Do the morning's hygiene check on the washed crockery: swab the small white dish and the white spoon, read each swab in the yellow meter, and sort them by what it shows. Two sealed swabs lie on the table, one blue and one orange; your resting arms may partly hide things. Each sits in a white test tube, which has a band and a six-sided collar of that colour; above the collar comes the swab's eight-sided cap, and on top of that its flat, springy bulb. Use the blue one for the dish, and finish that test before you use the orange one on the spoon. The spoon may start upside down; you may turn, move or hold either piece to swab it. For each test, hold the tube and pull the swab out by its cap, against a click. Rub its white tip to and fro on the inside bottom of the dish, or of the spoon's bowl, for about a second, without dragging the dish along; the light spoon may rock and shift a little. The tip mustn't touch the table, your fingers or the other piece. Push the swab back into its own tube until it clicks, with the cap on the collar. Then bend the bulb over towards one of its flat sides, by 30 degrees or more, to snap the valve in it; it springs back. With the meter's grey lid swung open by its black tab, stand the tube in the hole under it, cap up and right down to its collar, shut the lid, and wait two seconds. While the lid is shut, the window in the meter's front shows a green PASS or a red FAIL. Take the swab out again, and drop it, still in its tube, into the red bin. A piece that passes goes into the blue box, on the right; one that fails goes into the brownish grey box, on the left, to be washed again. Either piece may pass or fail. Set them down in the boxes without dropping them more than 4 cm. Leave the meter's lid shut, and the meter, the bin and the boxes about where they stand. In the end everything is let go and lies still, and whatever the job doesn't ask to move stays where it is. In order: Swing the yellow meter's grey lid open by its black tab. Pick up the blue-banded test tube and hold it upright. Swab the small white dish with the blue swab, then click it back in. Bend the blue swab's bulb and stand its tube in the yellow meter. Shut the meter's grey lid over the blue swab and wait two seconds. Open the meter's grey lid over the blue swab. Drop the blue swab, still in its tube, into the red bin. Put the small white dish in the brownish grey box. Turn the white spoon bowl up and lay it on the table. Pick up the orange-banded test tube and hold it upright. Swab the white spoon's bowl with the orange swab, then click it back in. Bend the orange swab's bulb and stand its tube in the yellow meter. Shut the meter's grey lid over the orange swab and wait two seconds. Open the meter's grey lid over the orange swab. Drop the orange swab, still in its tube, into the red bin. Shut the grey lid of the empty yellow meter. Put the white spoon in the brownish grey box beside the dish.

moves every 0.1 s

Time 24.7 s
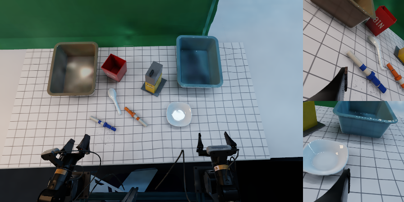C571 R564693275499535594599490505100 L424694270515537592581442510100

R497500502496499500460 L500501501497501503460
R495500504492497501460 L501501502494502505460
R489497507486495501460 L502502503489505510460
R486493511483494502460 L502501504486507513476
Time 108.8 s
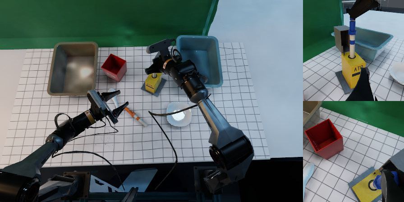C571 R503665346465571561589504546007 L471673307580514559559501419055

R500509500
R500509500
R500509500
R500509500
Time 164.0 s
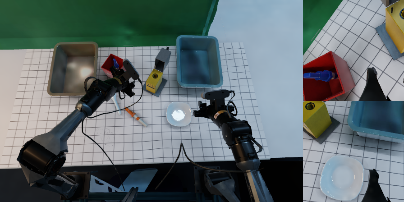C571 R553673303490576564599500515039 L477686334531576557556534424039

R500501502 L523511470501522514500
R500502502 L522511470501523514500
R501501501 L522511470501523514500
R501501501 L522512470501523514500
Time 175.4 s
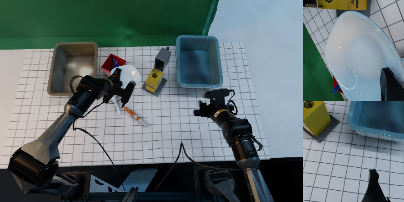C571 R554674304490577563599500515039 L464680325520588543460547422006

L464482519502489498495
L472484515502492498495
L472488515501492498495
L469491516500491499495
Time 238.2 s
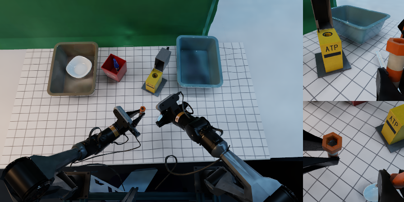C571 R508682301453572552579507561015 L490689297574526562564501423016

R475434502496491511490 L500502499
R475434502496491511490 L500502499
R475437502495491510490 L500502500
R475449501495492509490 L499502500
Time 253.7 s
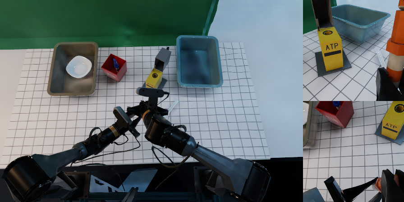C571 R492669301478577559596527501007 L490690297574527562564501423016

R503500499499503525493
R503500499499503526493
R503500499499503526493
R503500499499504527493
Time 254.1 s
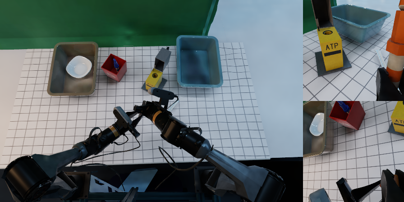C571 R493670301460570559586552497007 L490690297574527562564501423016

R503500499499504526493
R502500499499504526493
R502501499499504526493
R502501499500503526493
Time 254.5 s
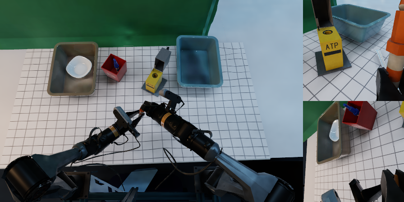C571 R494671301445558560568573493007 L490691296574527562564501423016

R503500499500503526493
R502499500500502518493 L501498501
R503498500500502510493 L501498501
R502498500500500505493 L501498501
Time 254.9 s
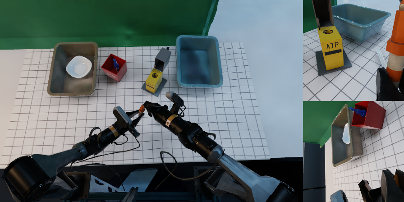C571 R494671301438549561555583490007 L489691297573527562565501424016

R502498500500500504493 L501498500
R501497500501499495493 L501498500
R501496500501498487493 L501498500
R500496499500498481493 L501498500
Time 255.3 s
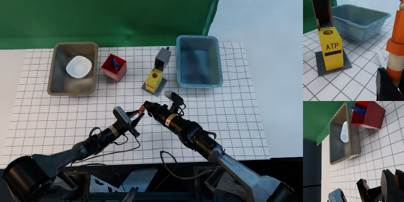C571 R494671301440553560561579492007 L490690297574526562564501424016

R500496500500499478493
R500497501501499476493
R499498501500499477493
R499498500500498477493
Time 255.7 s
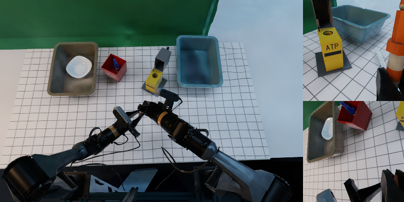C571 R494670301455566559580559495007 L490690297574526562564501424016

R499498500500498477493
R499498500501497477493
R498498500501497477493
R498498500501496476493
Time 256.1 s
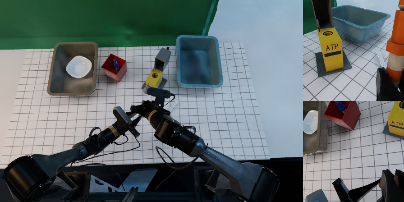C571 R492669301471575559593537498007 L490690297574526562564501424016

R499499500500496476493
R500499500500497483493
R501500499500499491493
R502500499500499497493
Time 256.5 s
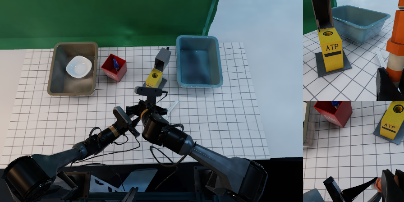C571 R492669301482579559598521501007 L490690297574526562564501424016

hold
hold
hold
hold
hold
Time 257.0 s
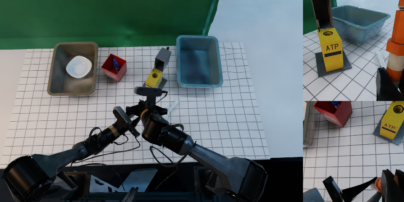C571 R492669301483579559598520502007 L490690297574526562564501424016

L500500500499500501540
L500500500499499501540
L500500500500500500531
L500500500500500500512
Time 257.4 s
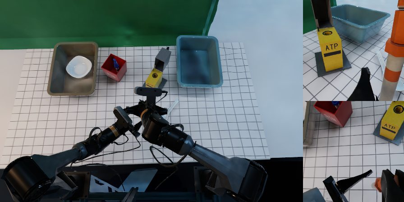C571 R492669301483579559598520502007 L490690297574527562564501423054

hold
hold
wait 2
L492498494
L484496488
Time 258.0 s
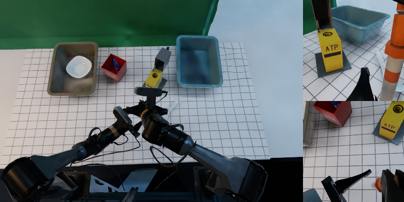C571 R492669301483579559598520502007 L489689296574526562564501423054

R500489502 L475489496501501498500
R501480505500499500493 L471484507502502497500
R503478519501496499493 L477482520502503496500
R505482533502492498493 L486482526503505495500
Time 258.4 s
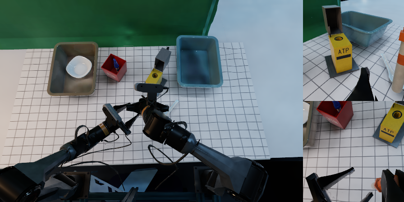C571 R493663303482579558598519505007 L481684299575522562563502423054

R506489540502491497493 L493482529504505494500
R504493543503489497493 L496485526503504494500
R501493545504487498493 L497490522502503495500
R501492545506487498493 L497492520501503496500
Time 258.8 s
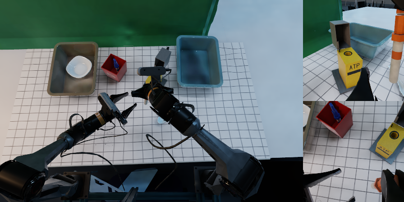C571 R496661316478579557598515516007 L479678309578515560561502420054

R501492546507486498493 L498495513500502497500
R502492547509486497493 L499499506
R502492545509487498493
R505495542508488498493 L499502500
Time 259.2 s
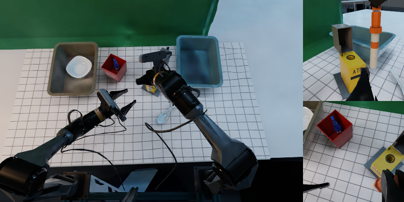C571 R498659330473576559594510531007 L479677311579514559560502420054

R506498537507490498493
R506500532507491498493
R504500527506493498493
R502499522505495499493
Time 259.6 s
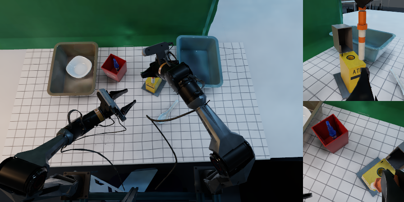C571 R501660338470575559591505541007 L478677311579513559560502420054

R501499519505496500493
R501499517504497500493 L500502500
R501498516504498500493 L500502500
R502499516504498500493
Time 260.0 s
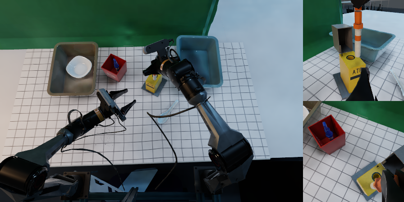C571 R502661341469574560589502545007 L478677311580513559559501420054

R502499515504498501493
R502499516504498501493
R501498514504498501493
R500498512503499501493
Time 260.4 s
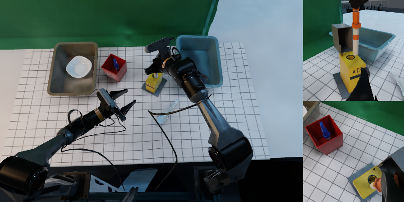C571 R503661344468574560588500547007 L478677311580513559559501420054

R499497510503500502493
R498497509503501502493
R498497508502501502493
R498498508
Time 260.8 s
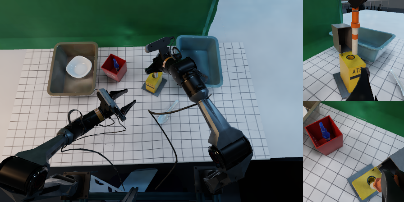C571 R503661344468573560588500548007 L478677311580513559559501420054

R498498507
R498498507
R498498507
R498498507
R498498507
R498499507
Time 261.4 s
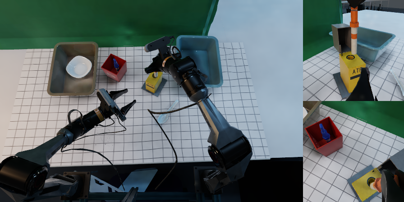C571 R503661345468573560588500548007 L478677311580513559559501420054

R499499506
R499499505
R499498505
R499498505
R499498505
R499498505
R499498505
R499498505
R499498505
R500498504
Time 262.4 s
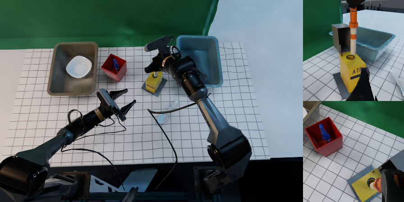C571 R503661345468573560588500548007 L478677311580513559559501420054

R500498504
R500498504
R499498504
R499498503
R498500505
R497503507
R497504508
R497502506
R498500505
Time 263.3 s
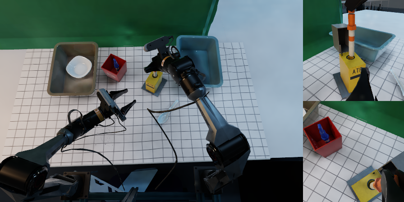C571 R502663346468573560588500547007 L478677311580513559559501420054

R499498504
R499498503
R499498503
R499498503
R499498503
R499498503
R499498503
R499498503
R499498503
R499499502
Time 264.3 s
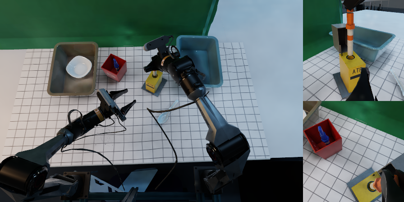C571 R502662347467572561588500547007 L478677311580513559559501420054

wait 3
R500501499
R500502498
R500506498
R501509498
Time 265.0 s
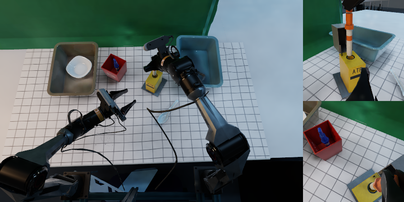C571 R502663347467572561588500547007 L478677311580513559559501420054

R501510498
R501509498
R501508497
R501508497
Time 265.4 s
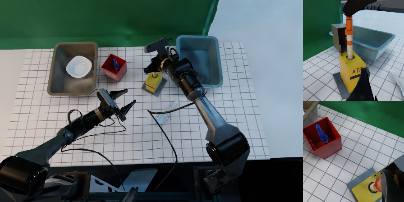C571 R502666347467572561588500547007 L478677311580513559559501420054

R501508497
R501508498
R501507498
R501507497
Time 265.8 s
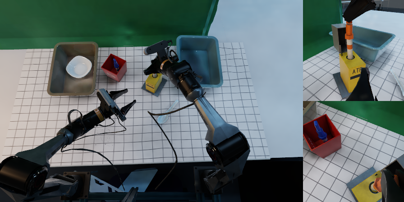C571 R502669347467572561588500547007 L478677311580513559559501420054

R501508497
R501508497
R501507498
R501507498
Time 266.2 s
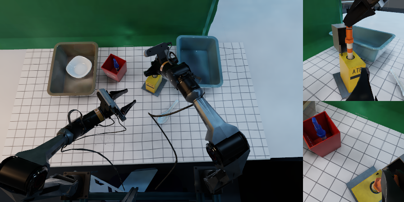C571 R502672347467572561588500547007 L478677311580513559559501420054

R501506497
R501508497
R501508498
R501508498
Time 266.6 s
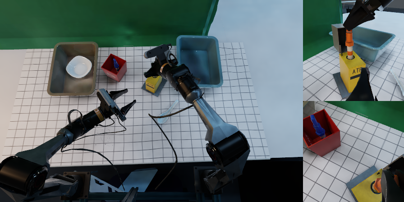C571 R502674347467572561588501547007 L478677311580513559559501420054

R501509498
R502510498
R502511498
R501512498
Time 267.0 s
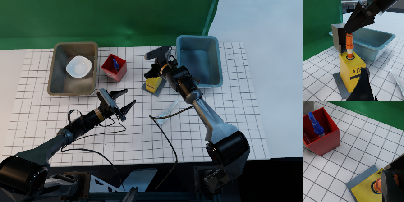C571 R502677347467571562588501547007 L478677311580513559559501420054

R501512498
R501512498
R501512498
R501513498
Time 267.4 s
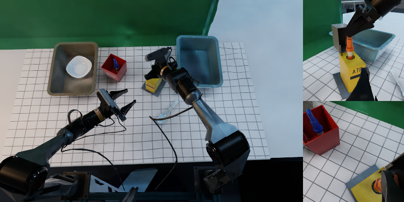C571 R502679347467571562589501546007 L478677311580513559559501420054

R501513498
R501514498
R500515499
R500515499
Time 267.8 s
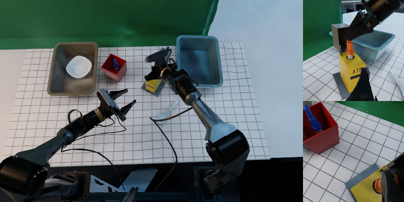C571 R502682347467571562589501546007 L478677311580513559559501420054

R500514498
R500511498
R500508498
R500506498
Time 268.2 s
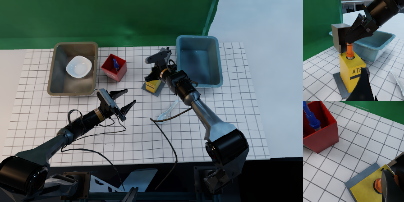C571 R502683347467571562589501546007 L478677311580513559559501420054

R500505498
R500505498
R500505498
R500505498
R500505498
R500504499
R500502499
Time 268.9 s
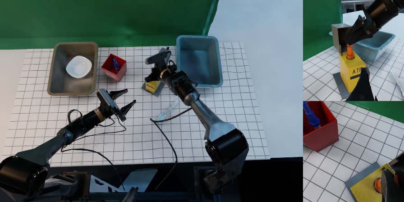C571 R502684347467572562588501547007 L478677311580513559559501420054

hold
hold
hold
R500501499500500500533 L500500500500500500514
R500501499500500500533 L500500500500500500514
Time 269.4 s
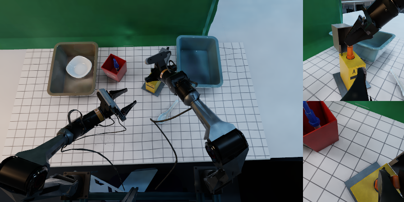C571 R502685347467572562588501547024 L478677311580513559559501420064

R500501499500500500524 L500500500500500500507
R500500499500499500505
hold
hold
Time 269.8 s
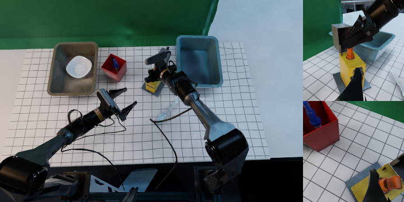C571 R502685347466571561588501547039 L478677311580513559559501420068

hold
R505491494
R507481488
R515477478505501501500 L505499506500498503500
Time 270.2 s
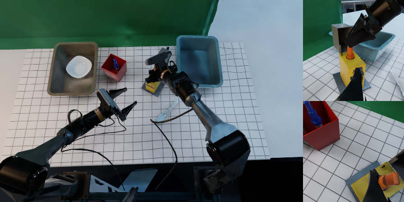C571 R503683345466571562588501548039 L478677311580514559560501420068

R522476470510501502500 L510499511500497506500
R521482472511502502500 L510498515500496507500
R522486476514501503500 L516496523500493509500
R522490478517501505500 L522495530499490511500
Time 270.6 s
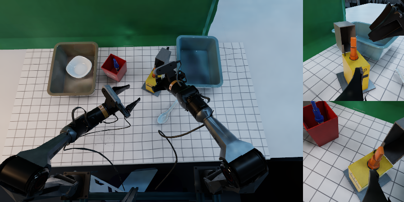C571 R510679335465563569589499546039 L483677316576520562563505422068

R520492480517500504500 L522495531498490512500
R520492479517500505500 L523496533496489512500
R521491477518499506500 L524496534494488512500
R520492479517499506500 L523496531493488510500
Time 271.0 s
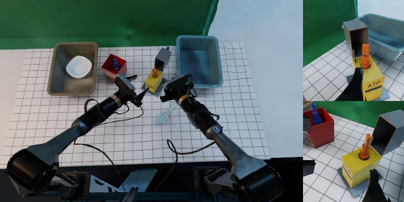C571 R518679328462548579589496545039 L491676327565532569570510429068

R519492477516499508500 L523496531492488510500
R520492475517499509500 L524496531490488509500
R519492477515499509500 L522496528491489508500
R519492474515499510500 L522498528489489506500
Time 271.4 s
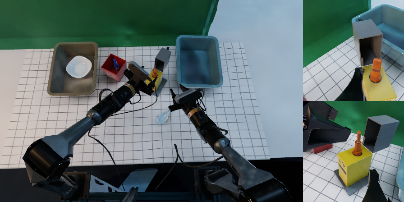C571 R526679320459531586590497544039 L498675337552544573577511438068

R521492472516499511500 L523499530487488505500
R519493474514499510500 L521499525488490504500
R509492483509499506500 L520503525487490504500
R501492492505498503500 L519506526487490503500
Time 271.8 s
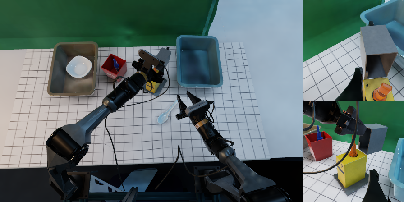C571 R532678314457516589590500544039 L505676348541556572584506447068

R499494497503499501500 L517507524487491502500
R499496498 L514508518490494501500
R498497498 L511507513493497501500
R498498498 L509505510496499500500
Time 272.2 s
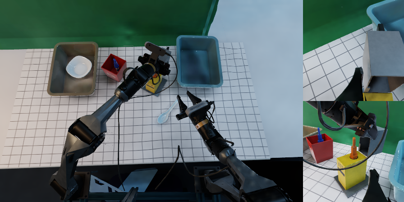C571 R532677313456515589590500544039 L510681356535563569588502453068

R498498498 L507503509497499500500
R499498499 L505500508
R499497499 L504499506
R498498499 L503499505
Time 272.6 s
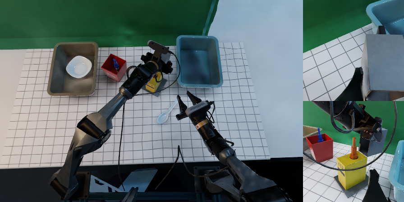C571 R532677313456515589590500544039 L512683358535565568588501453068

R498498499 L503499504
R498498498 L502499505
R499498499 L501498504
R499498499 L500497502
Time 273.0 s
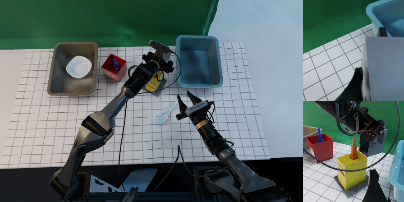C571 R532677313456514589590500544039 L514685360535565567588501453068

R498498499 L499495501
R499498499 L499494500
R498498499 L498493499
R498498499 L498493499
